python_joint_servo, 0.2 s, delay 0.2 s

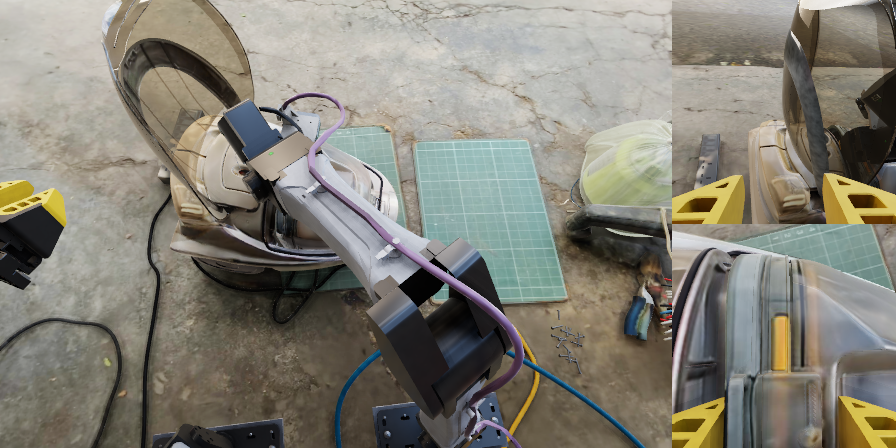R joints 31 114 92 -45 23 42, 432 4 244, 51 -14 -85, -27 -96 0, 48. L joints 46 73 70 -37 69 28, 315 282 460, 86 -45 -23, -43 -89 16, 36. Camera 104 -21 823, 36 -4 -93, -11 -99 0
right.servo_j([0.538, 1.982, 1.600, -0.778, 0.400, 0.731])
right.gripper.move(0.048)
left.servo_j([0.796, 1.272, 1.224, -0.648, 1.203, 0.496])
left.gripper.move(0.036)

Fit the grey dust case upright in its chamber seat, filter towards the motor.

right.servo_j([0.512, 1.975, 1.516, -0.687, 0.371, 0.703])
right.gripper.move(0.004)
